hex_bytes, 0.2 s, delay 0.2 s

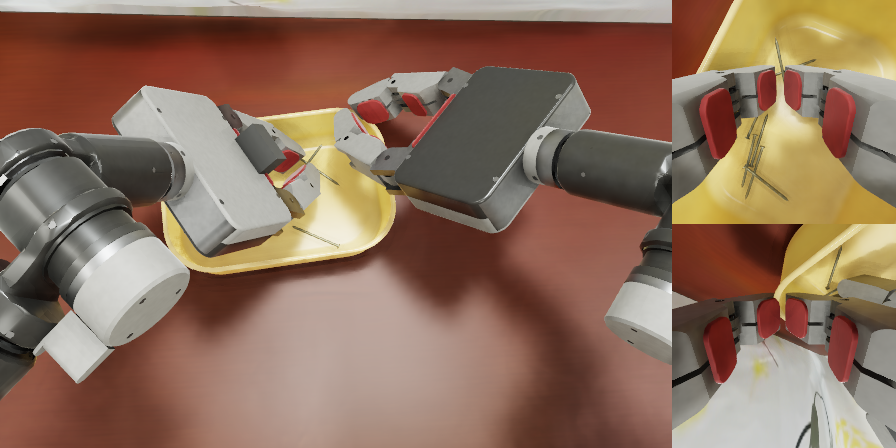R 40 712 322, -55 71 44, -63 0 -78, 9. L -19 752 275, 36 87 34, 55 9 -83, 17. Camera 769, 3 96 27, 100 -3 0

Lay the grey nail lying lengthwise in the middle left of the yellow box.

800800800800800800E978137F080A8118027DFD7D
